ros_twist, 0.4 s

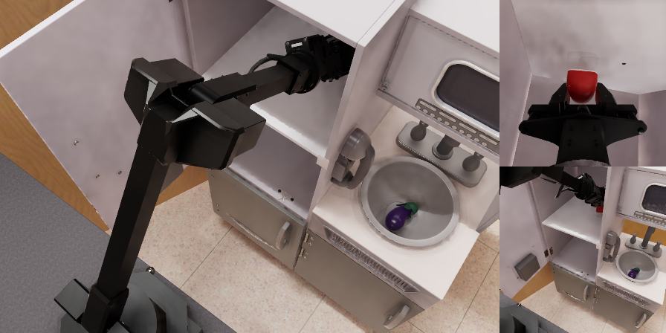R 519 15 280, 77 15 -61, -28 95 -11, 33. Camera 25 -172 827, 38 29 -88, 61 -80 0

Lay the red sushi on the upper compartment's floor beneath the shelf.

twist: {linear: {x: -0.108, y: 0.021, z: 0.009}, angular: {x: -0.06, y: 0.10, z: -0.06}}
gripper: {position: 0.000}
